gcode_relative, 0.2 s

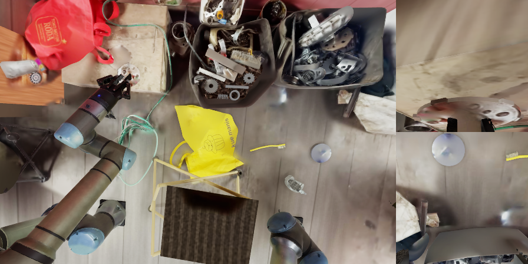R 376 -538 431, 50 -2 -87, 2 100 -1, 88. L 692 340 178, 76 -28 -59, 35 94 0, 22. Camera 560 18 864, -10 3 -99, 8 -100 -3

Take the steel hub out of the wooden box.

T2 G91 G1 X-0.7 Y-0.3 Z1.1 A0.0 B0.0 C0.0 S0.1
